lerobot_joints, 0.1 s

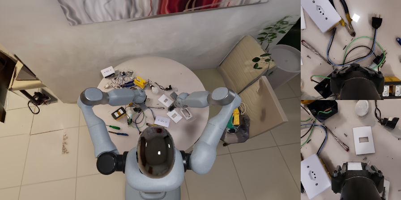R joints 44 63 -122 97 117 -23 4, 494 -162 49, 21 18 -96, 66 -75 0, 44. L joints 145 65 -79 -94 -15 10 55, 453 106 68, 2 3 -100, -60 80 1, 2. Camera -115 18 1378, 46 0 -89, -1 -100 0
{"right_j1.pos": 44.2, "right_j2.pos": 63.0, "right_j3.pos": -122.2, "right_j4.pos": 97.2, "right_j5.pos": 116.9, "right_j6.pos": -22.6, "right_j7.pos": 4.5, "right_grip.pos": 43, "left_j1.pos": 144.8, "left_j2.pos": 64.7, "left_j3.pos": -78.5, "left_j4.pos": -94.2, "left_j5.pos": -15.0, "left_j6.pos": 9.6, "left_j7.pos": 55.5, "left_grip.pos": 2}

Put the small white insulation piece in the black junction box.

{"right_j1.pos": 44.2, "right_j2.pos": 63.0, "right_j3.pos": -122.2, "right_j4.pos": 97.2, "right_j5.pos": 116.9, "right_j6.pos": -22.6, "right_j7.pos": 4.5, "right_grip.pos": 43, "left_j1.pos": 145.8, "left_j2.pos": 70.2, "left_j3.pos": -80.0, "left_j4.pos": -82.8, "left_j5.pos": -16.6, "left_j6.pos": 9.1, "left_j7.pos": 58.5, "left_grip.pos": 0}
